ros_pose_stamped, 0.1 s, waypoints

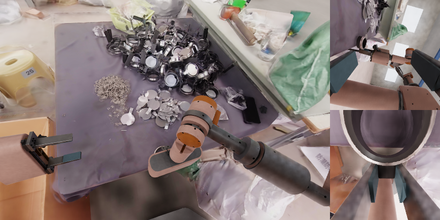R 392 10 31, 0 0 -100, 7 -100 0, 19. L 485 270 157, 5 -100 -7, 25 -6 97, 76. Camera 307 117 575, 49 -25 -83, -27 -96 13
right_pose: {position: {x: 0.3920, y: 0.0099, z: 0.0311}, orientation: {x: 0.999, y: 0.035, z: 0.001, w: 0.000}}
right_gripper: {position: 0.0194}
left_pose: {position: {x: 0.4855, y: 0.2701, z: 0.1572}, orientation: {x: 0.724, y: 0.108, z: -0.068, w: 0.678}}
left_gripper: {position: 0.0760}

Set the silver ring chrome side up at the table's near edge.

right_pose: {position: {x: 0.3978, y: 0.0081, z: 0.0227}, orientation: {x: 0.999, y: 0.037, z: 0.001, w: -0.003}}
right_gripper: {position: 0.0000}
left_pose: {position: {x: 0.4859, y: 0.2703, z: 0.1572}, orientation: {x: 0.724, y: 0.109, z: -0.068, w: 0.678}}
left_gripper: {position: 0.0753}
